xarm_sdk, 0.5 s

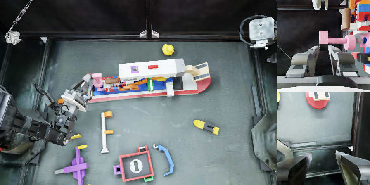R 207 -332 286, 19 9 -98, 98 -2 19, 39. L 187 202 128, 95 -31 3, 3 -2 -100, 19. Camera -127 -7 849, 35 5 -94, 3 -100 -4
right.set_servo_cartesian([206.9, -332.1, 285.8, 169.0, -5.5, 90.0])
right.set_gripper_position(544)
left.set_servo_cartesian([186.9, 202.0, 128.3, -88.2, -0.5, -107.9])
left.set_gripper_position(271)

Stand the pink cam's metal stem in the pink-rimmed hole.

right.set_servo_cartesian([206.8, -331.8, 285.5, 168.9, -5.5, 90.0])
right.set_gripper_position(542)
left.set_servo_cartesian([185.4, 201.4, 125.8, -88.6, -0.7, -107.4])
left.set_gripper_position(0)
